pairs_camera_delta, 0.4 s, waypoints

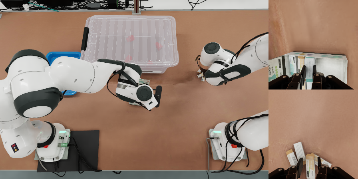R 481 -109 1108, 29 27 92, 26 90 -35, 35. L 63 31 1046, 6 5 100, -16 99 -4, 18. Camera 1040, -1 -35 -94

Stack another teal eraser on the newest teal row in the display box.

R: position x=+3 y=+0 z=+1 rotation rx=+0.3 ry=+0.0 rz=+0.1 | L: position x=+1 y=+1 z=-2 rotation rx=-0.1 ry=-0.1 rz=-0.2 grip=-18
